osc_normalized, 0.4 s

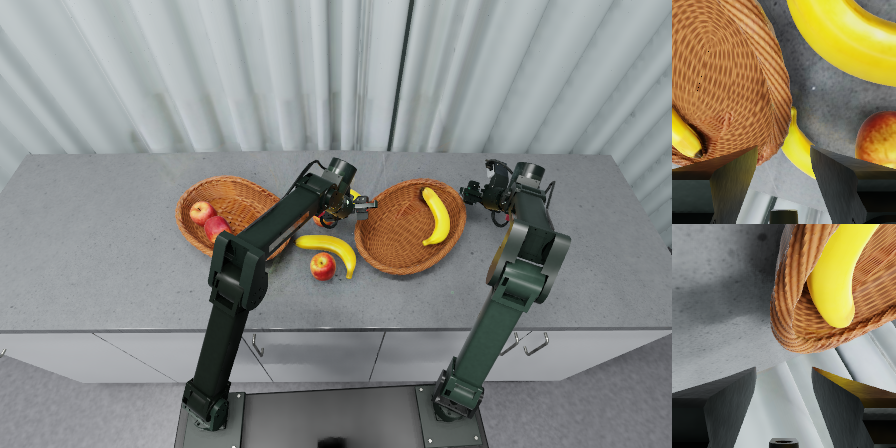R 511 -405 97, 69 25 -68, 4 92 39, 45. L 460 -78 94, 35 -39 -85, 21 92 -34, 44. Camera -115 -13 886, 57 -2 -82, -4 -100 -1

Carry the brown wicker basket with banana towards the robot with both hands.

[0.013, 0.059, -0.190, 0.000, 0.000, 0.000, -0.06, -0.010, -0.094, -0.204, 0.000, 0.000, 0.000, -0.06]
